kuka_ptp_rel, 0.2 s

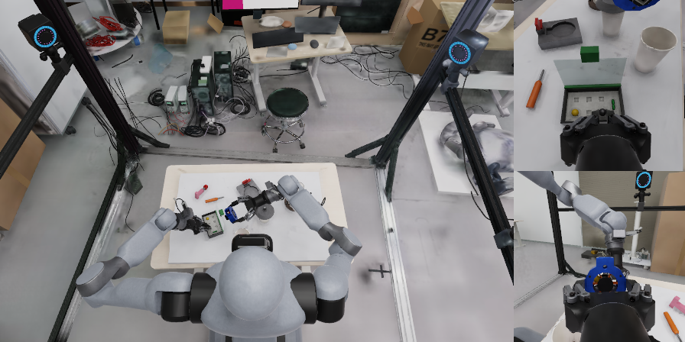R joints -19 67 -22 71 28 0 -80, 411 107 196, -34 90 -28, 93 36 1, 76. L joints 42 -25 16 -95 -23 21 43, 416 228 29, 19 -52 -83, -93 -36 1, 13. Camera -157 -11 1459, 54 0 -84, -1 -100 0

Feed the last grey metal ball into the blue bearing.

R: GRIP(35.3)
L: PTP_REL {A1 0.60, A2 3.55, A3 -2.24, A4 -4.39, A5 -4.01, A6 0.62, A7 -0.22}
L: GRIP(0.0)
